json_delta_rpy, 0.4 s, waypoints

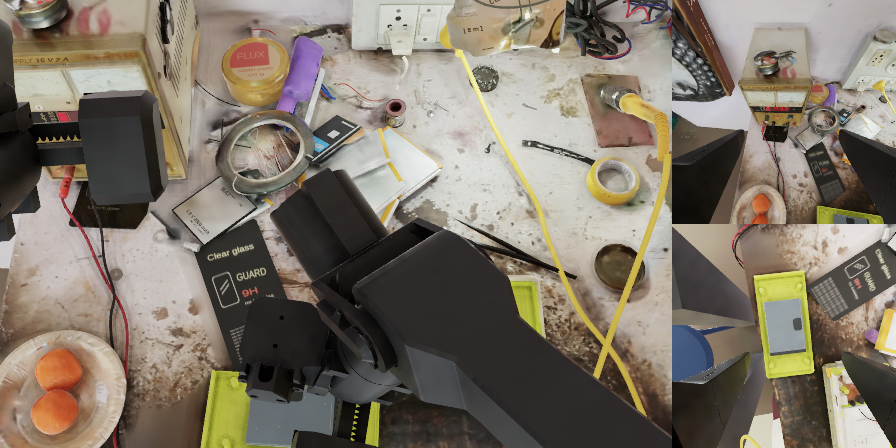R 232 22 96, 6 26 -96, 99 -16 2, 85. L 347 216 289, 76 8 -65, 9 -100 -1, 86. Camera 65 12 683, 48 1 -88, 2 -100 0

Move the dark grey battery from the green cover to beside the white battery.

{"right": {"position": {"x": -5.4, "y": 11.9, "z": -27.4}, "rotation": {"roll": -1.8, "pitch": 2.2, "yaw": 6.1}}, "left": {"position": {"x": 0.1, "y": 0.1, "z": 0.4}}}
